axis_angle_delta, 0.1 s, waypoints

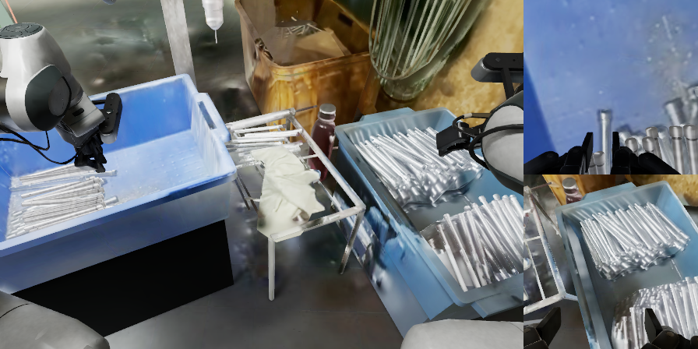R 346 -361 391, 47 1 -88, 0 -100 -1, 89. L 447 406 223, 10 1 -100, -98 -15 -10, 25. Camera -106 -11 820, 67 3 -74, 4 -100 0

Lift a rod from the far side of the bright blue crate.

left position: 0.1 -0.1 -0.3; rotation: -0.97 0.21 0.06 0.1; gripper: 2.5
